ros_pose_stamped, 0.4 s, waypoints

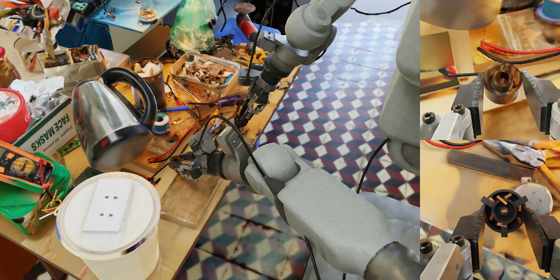R 385 -16 69, 37 17 -91, 41 -91 0, 34. L 466 195 58, 83 -14 -54, -17 -99 0, 31. Camera 115 689 739, 33 -62 -71, -89 -46 0
right_pose: {position: {x: 0.3847, y: -0.0160, z: 0.0694}, orientation: {x: -0.956, y: -0.205, z: -0.202, w: 0.046}}
right_gripper: {position: 0.0343}
left_pose: {position: {x: 0.4662, y: 0.1954, z: 0.0585}, orientation: {x: 0.875, y: -0.074, z: 0.477, w: 0.041}}
left_gripper: {position: 0.0312}

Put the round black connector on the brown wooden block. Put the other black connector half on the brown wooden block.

right_pose: {position: {x: 0.3916, y: 0.0341, z: 0.0684}, orientation: {x: -0.954, y: -0.217, z: -0.203, w: 0.046}}
right_gripper: {position: 0.0000}
left_pose: {position: {x: 0.4325, y: 0.2402, z: 0.0588}, orientation: {x: 0.869, y: -0.124, z: 0.474, w: 0.067}}
left_gripper: {position: 0.0000}
